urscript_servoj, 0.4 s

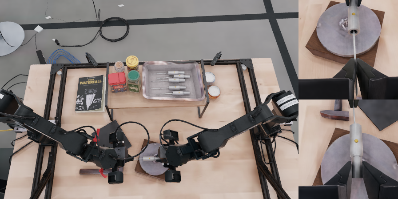R joints 20 104 67 -14 14 15, -114 -10 103, 3 64 -77, 100 -2 2, 12. L joints -25 87 42 -5 -18 -19, -114 100 100, 1 -70 -71, -100 -1 -1, 1. Camera -296 31 1046, 42 -1 -91, -3 -100 0
servoj([0.3477, 1.8229, 1.1633, -0.2441, 0.2461, 0.2636]) # right
rq_move(218) # right
servoj([-0.4435, 1.5107, 0.7357, -0.0803, -0.3087, -0.3332]) # left
rq_move(250) # left

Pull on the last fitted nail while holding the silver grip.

servoj([0.3483, 1.8279, 1.1711, -0.2710, 0.2380, 0.2610]) # right
rq_move(255) # right
servoj([-0.4232, 1.5539, 0.7812, -0.1058, -0.2827, -0.3187]) # left
rq_move(255) # left
